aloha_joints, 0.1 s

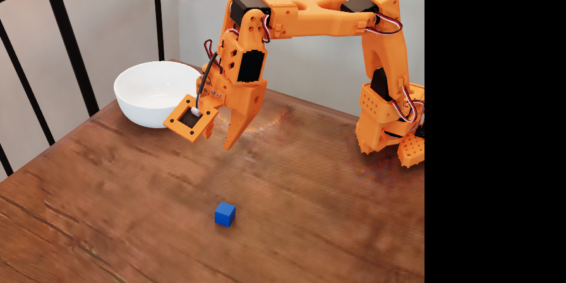R joints 38 19 -27 88 -58, 164 194 101, 10 11 -99, -98 17 -8, 25. Camera -97 634 485, 41 -68 -61, -86 -52 0
[0.657, 0.334, -0.467, 1.532, -1.012, 0.22]

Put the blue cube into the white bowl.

[0.569, 0.458, -0.563, 1.576, -0.971, 0.40]
